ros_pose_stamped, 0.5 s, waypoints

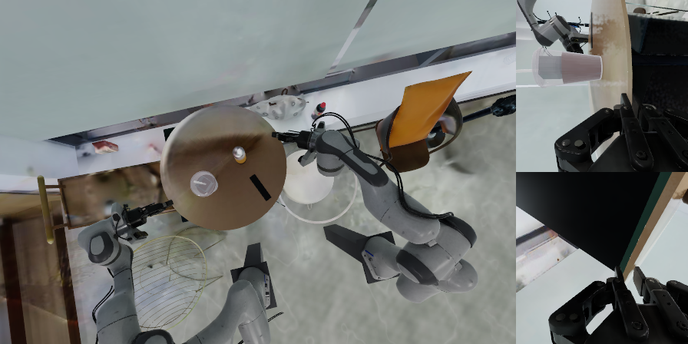R 676 77 1075, 47 77 -44, -16 56 81, 21. L 487 589 1075, 19 -96 -20, -8 19 -98, 9. Camera 441 215 2034, 9 -2 -100, -23 -97 0
right_pose: {position: {x: 0.6759, y: 0.0773, z: 1.0754}, orientation: {x: 0.043, y: 0.847, z: 0.465, w: 0.255}}
right_gripper: {position: 0.0206}
left_pose: {position: {x: 0.4869, y: 0.5885, z: 1.0747}, orientation: {x: -0.093, y: 0.770, z: -0.629, w: 0.049}}
left_gripper: {position: 0.0087}

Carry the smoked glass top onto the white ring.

right_pose: {position: {x: 0.6737, y: 0.0800, z: 1.1088}, orientation: {x: 0.038, y: 0.843, z: 0.470, w: 0.259}}
right_gripper: {position: 0.0000}
left_pose: {position: {x: 0.4862, y: 0.5901, z: 1.1128}, orientation: {x: -0.088, y: 0.776, z: -0.623, w: 0.056}}
left_gripper: {position: 0.0004}
